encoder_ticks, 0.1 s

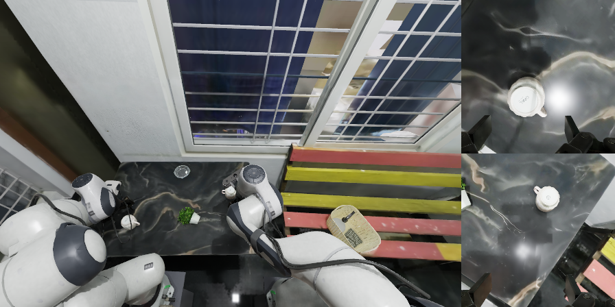R joints 19 -34 17 -156 5 133 -8, 339 -82 264, 21 2 -98, 62 -78 12, 88. L joints 25 -18 12 -163 4 146 -11, 297 516 132, 4 -1 -100, 69 -72 3, 88. Camera -47 -20 1081, 64 0 -77, 4 -100 3
2265,1663,2241,279,2102,3560,1954,88,2335,1847,2181,193,2094,3714,1926,88

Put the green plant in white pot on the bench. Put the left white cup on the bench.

2278,1760,2268,345,2100,3564,1950,88,2341,1930,2186,219,2098,3752,1908,88
